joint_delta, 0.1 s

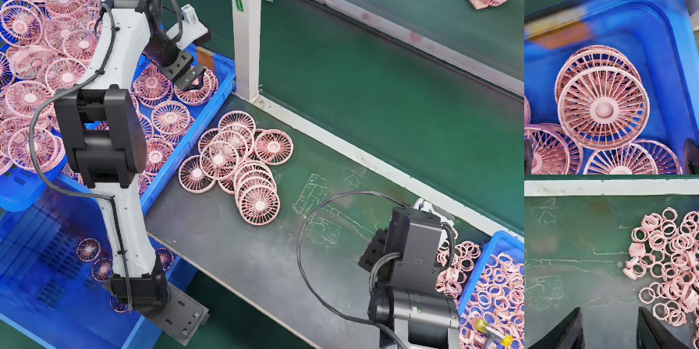R joints 22 68 60 -50 13 19, 289 -131 202, 56 -1 -83, 0 -100 1, 35. L joints 32 124 111 -64 14 44, 425 426 124, 32 -9 -94, -24 -97 1, 96. Camera 49 -15 868, 32 20 -93, 53 -85 0

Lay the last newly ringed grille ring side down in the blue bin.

done
